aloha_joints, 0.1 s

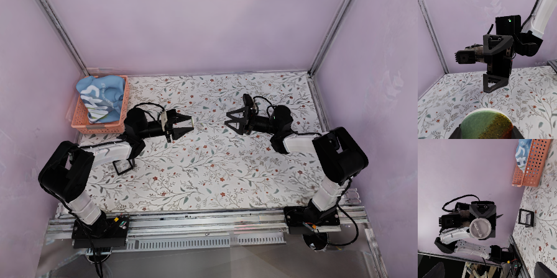R joints 27 104 45 62 -53 84, 332 -92 222, 20 98 5, 19 1 -98, 78. L joints -31 100 49 49 49 10, 312 52 234, 14 -99 -1, -98 -13 -17, 42. Camera -180 9 995, 49 -3 -87, -5 -100 0
[-0.548, 1.749, 0.862, 0.850, 0.856, 0.181, 0.44, 0.476, 1.807, 0.784, 1.077, -0.925, 1.459, 0.82]

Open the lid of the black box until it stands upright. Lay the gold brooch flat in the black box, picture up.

[-0.504, 1.638, 0.797, 0.520, 0.863, 0.305, 0.40, 0.410, 1.746, 0.766, 0.755, -1.019, 1.236, 1.00]
